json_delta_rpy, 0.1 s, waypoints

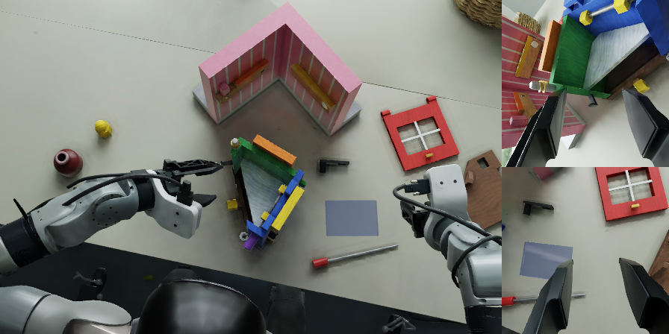R 287 -258 102, 52 22 -83, 34 -94 -4, 41. L 244 59 139, 42 -75 -52, -73 7 -68, 50. Camera 77 -32 936, 25 5 -97, 20 -98 0

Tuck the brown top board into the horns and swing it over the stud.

{"right": {"position": {"x": 1.3, "y": -86.1, "z": -35.9}, "rotation": {"roll": -3.2, "pitch": 2.9, "yaw": -24.9}, "grip": 0.50}, "left": {"position": {"x": 19.0, "y": -0.4, "z": 50.7}, "rotation": {"roll": 20.5, "pitch": -17.4, "yaw": -10.8}, "grip": 0.62}}
